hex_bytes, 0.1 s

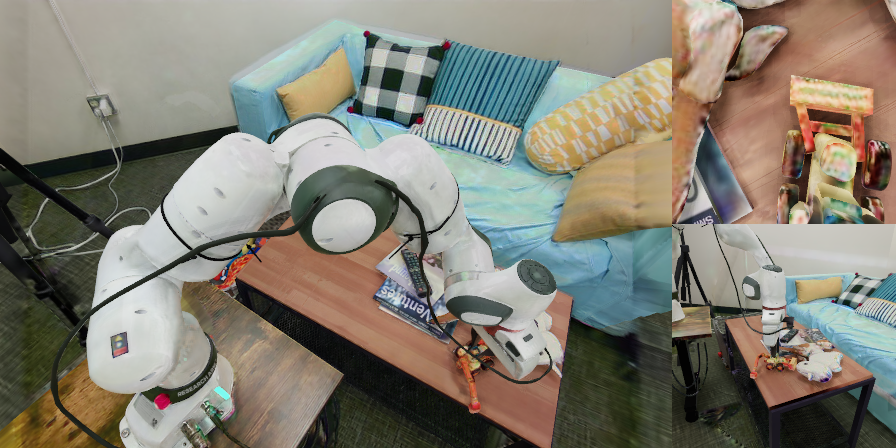R 345 845 360, 1 100 1, 45 0 -89, 22. Camera 1369, 1 73 68, 100 -1 0

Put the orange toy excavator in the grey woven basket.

8078027DA800800800CE8
